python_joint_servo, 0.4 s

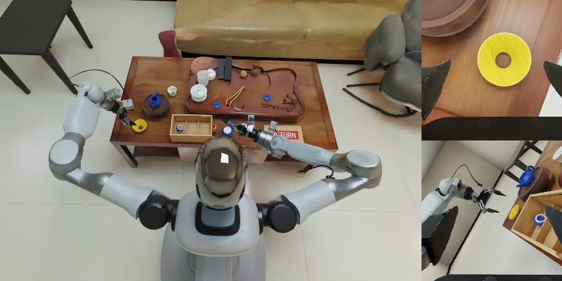R joints -130 -27 72 115 140 6 -38, 467 -21 209, 41 91 4, 48 -18 -86, 85. L joints 113 26 -71 -66 -45 6 72, 533 460 98, 19 -34 -92, -95 -31 -8, 91. Camera -157 22 1176, 47 1 -88, 4 -100 1
right.servo_j([-2.265, -0.475, 1.252, 2.002, 2.442, 0.104, -0.659])
right.gripper.move(0.085)
left.servo_j([1.977, 0.447, -1.243, -1.157, -0.784, 0.109, 1.263])
left.gripper.move(0.091)

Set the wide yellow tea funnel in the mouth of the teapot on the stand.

left.servo_j([1.994, 0.380, -1.243, -1.168, -0.840, 0.154, 1.230])
left.gripper.move(0.092)
